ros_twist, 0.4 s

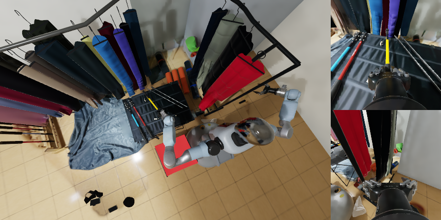R 294 -580 212, 71 39 -59, 48 -88 0, 104. L 531 458 76, 63 15 -76, 23 -97 0, 25. Camera 219 509 1412, 21 -9 -97, -42 -91 0

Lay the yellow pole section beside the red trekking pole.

right_twist: {linear: {x: 0.000, y: 0.000, z: 0.000}, angular: {x: 0.00, y: 0.00, z: 0.00}}
right_gripper: {position: 0.104}
left_twist: {linear: {x: -0.023, y: 0.055, z: -0.002}, angular: {x: 0.01, y: 0.01, z: -0.09}}
left_gripper: {position: 0.000}
